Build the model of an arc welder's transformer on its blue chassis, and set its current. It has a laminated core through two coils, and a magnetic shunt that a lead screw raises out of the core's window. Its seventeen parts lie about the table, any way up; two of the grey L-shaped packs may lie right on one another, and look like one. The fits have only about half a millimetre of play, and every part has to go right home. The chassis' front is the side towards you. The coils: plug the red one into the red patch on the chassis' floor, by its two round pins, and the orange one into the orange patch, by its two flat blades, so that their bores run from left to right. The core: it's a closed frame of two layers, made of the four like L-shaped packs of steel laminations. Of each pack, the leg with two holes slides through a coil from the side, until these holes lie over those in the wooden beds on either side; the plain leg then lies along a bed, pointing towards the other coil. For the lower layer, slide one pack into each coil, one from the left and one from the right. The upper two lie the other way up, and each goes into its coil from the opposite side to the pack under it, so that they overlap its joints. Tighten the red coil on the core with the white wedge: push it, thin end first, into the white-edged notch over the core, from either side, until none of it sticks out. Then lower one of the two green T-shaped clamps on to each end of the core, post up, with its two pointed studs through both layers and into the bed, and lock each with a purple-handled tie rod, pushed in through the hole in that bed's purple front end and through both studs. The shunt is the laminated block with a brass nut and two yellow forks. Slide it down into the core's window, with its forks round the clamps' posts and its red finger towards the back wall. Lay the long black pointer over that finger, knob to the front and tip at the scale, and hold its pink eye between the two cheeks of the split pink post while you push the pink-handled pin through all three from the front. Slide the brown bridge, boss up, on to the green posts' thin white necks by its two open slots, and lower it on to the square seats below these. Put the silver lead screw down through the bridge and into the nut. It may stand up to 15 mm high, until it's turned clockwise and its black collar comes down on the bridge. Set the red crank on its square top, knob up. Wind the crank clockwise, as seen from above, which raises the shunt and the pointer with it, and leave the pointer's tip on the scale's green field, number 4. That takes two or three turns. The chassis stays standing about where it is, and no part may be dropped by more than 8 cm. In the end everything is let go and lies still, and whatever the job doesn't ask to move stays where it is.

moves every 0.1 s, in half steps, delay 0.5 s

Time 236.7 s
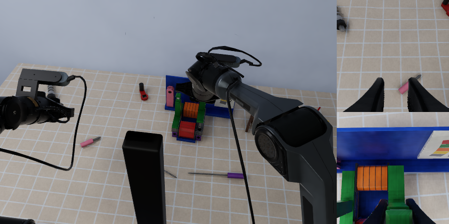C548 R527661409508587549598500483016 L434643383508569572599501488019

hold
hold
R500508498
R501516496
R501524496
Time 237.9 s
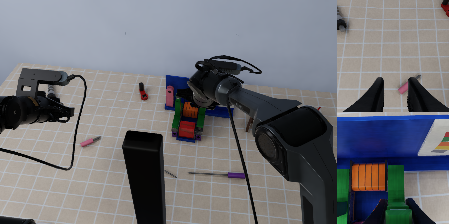C548 R527666409508586551598502482016 L434642383508569572599501488019

R497524496
R499518496
R499518496
R499520496
R499520496
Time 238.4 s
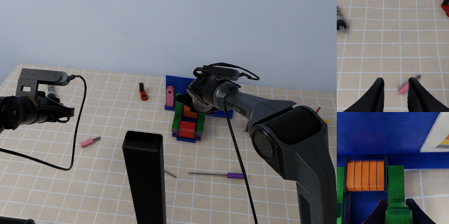C548 R527671409508586551598501482016 L434642383508569572599501488019

R500520498
R500518498
R499518496
R500510498498500498515 L516494512492518513514
R500500502500500500515 L530490522486538528514
R500500500500500500510 L551500533479568546507
L566520534472588555500
R500474490 L579538530470600555500
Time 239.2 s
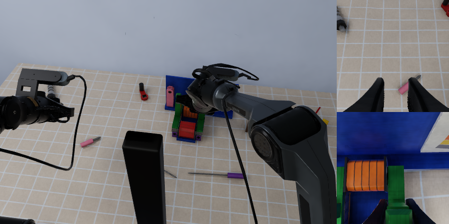C548 R527671409508586551598501482016 L434642383508569572599501488019

R499452478 L587548525469606551500
R493434453 L590556517472610545500
R485430425 L591562510471614539500
R490420396496498499500 L591572498472616531500
R502410378498496500500 L592580490472618527500
